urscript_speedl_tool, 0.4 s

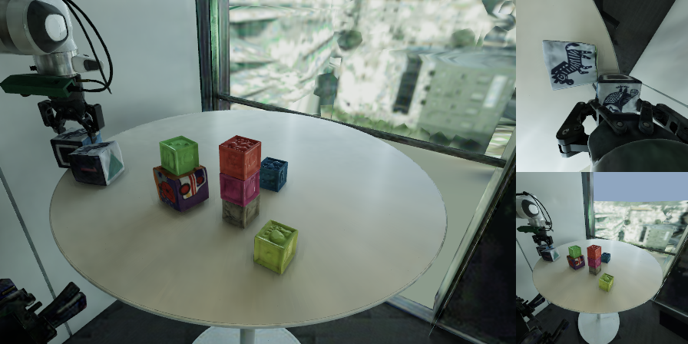R -433 330 706, 0 100 0, -99 0 12, 74. Camera 386, 2 49 87, 100 -4 0

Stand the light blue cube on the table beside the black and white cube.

speedl(in_tool([0.002, 0.003, -0.001, 0.00, -0.01, 0.02]), a=5)
rq_move(0)
